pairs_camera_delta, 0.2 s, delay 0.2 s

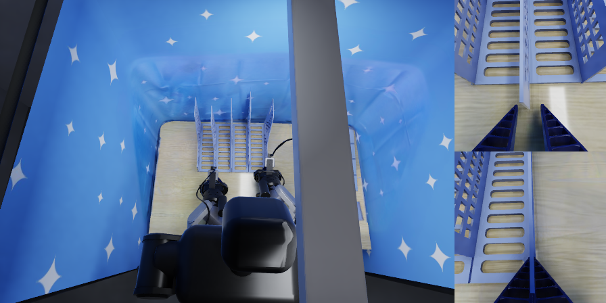R 184 74 1333, 0 -45 89, 100 2 1, 3. L -57 128 1310, 0 -45 89, 100 2 1, 30. Camera 1318, 1 -31 -95

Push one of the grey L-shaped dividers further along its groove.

R: position x=+0 y=+0 z=+0 rotation rx=+0.1 ry=+0.1 rz=+0.1 grip=-3 | L: position x=+1 y=-14 z=+5 rotation rx=+0.1 ry=+0.0 rz=+0.0 grip=+1
